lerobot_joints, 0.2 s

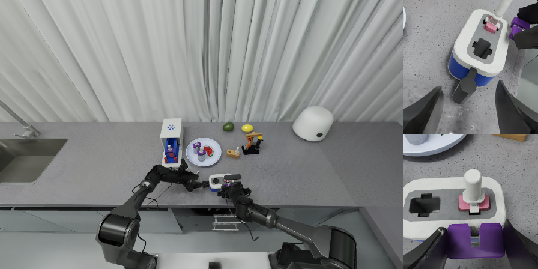R joints 55 77 -49 -51 45 84, 276 -93 85, 70 7 -71, 7 -100 -3, 49. L joints -11 92 -61 -65 58 83, 308 60 86, 14 -78 -61, -90 -35 25, 49. Camera -64 31 822, 69 0 -73, -2 -100 -2
{"right_j1.pos": 55.2, "right_j2.pos": 77.1, "right_j3.pos": -49.4, "right_j4.pos": -51.4, "right_j5.pos": 44.8, "right_j6.pos": 83.8, "right_grip.pos": 50, "left_j1.pos": -11.3, "left_j2.pos": 92.1, "left_j3.pos": -61.1, "left_j4.pos": -64.9, "left_j5.pos": 58.3, "left_j6.pos": 83.1, "left_grip.pos": 50}

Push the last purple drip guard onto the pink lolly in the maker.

{"right_j1.pos": 55.2, "right_j2.pos": 77.1, "right_j3.pos": -49.4, "right_j4.pos": -51.4, "right_j5.pos": 44.8, "right_j6.pos": 83.8, "right_grip.pos": 7, "left_j1.pos": -11.6, "left_j2.pos": 92.3, "left_j3.pos": -60.4, "left_j4.pos": -63.8, "left_j5.pos": 57.7, "left_j6.pos": 91.5, "left_grip.pos": 51}
